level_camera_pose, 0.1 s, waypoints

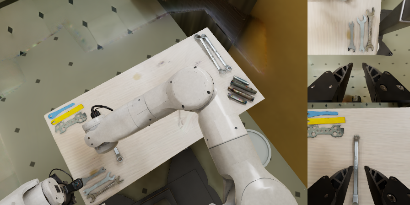R -185 915 190, -13 96 25, 87 -1 49, 31. L -300 885 -42, 0 100 0, 52 0 -86, 26. Camera 972, 0 95 33, 100 0 0
R454729298487596525587499549031 L425721239500600500552500414026

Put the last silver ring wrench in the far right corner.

R452732297487596524587500550031 L425721240500600500552500414026
